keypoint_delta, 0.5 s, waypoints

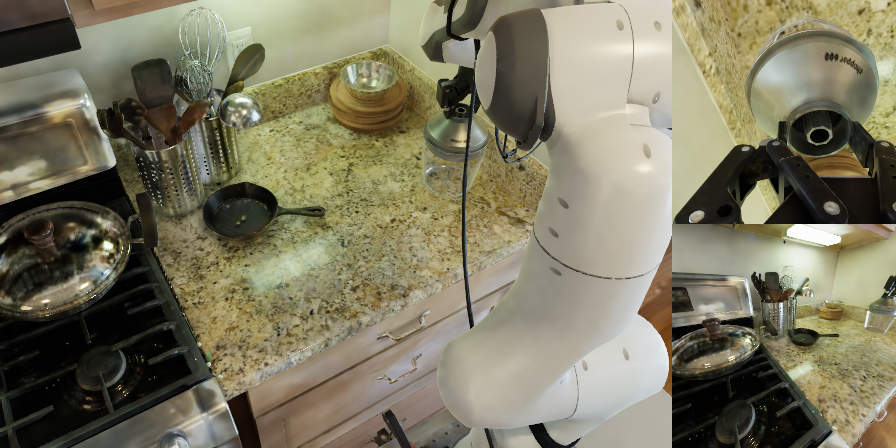R 253 662 949, -8 96 26, -95 0 -31, 57. Camera 859, 0 72 69, 100 0 0

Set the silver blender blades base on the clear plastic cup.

R500523499461500488538500513
